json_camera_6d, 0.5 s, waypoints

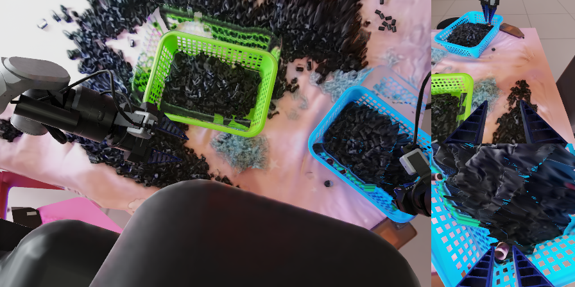R 440 106 962, -13 -8 99, 88 -46 8, 25. L -70 10 831, 85 33 41, -29 94 -15, 44. Camera 1035, 0 -16 -99
{"right": {"position": [0.440, 0.106, 0.962], "rotation": [-0.448, -0.885, -0.127, 0.885, -0.459, 0.079], "gripper": 0.025}, "left": {"position": [-0.070, 0.010, 0.831], "rotation": [0.436, -0.012, -0.900, -0.293, 0.944, -0.154], "gripper": 0.044}}

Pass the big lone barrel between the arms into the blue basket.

{"right": {"position": [0.444, 0.100, 0.876], "rotation": [-0.455, -0.882, -0.123, 0.882, -0.465, 0.073], "gripper": 0.045}, "left": {"position": [-0.070, 0.010, 0.831], "rotation": [0.436, -0.012, -0.900, -0.293, 0.944, -0.154], "gripper": 0.045}}
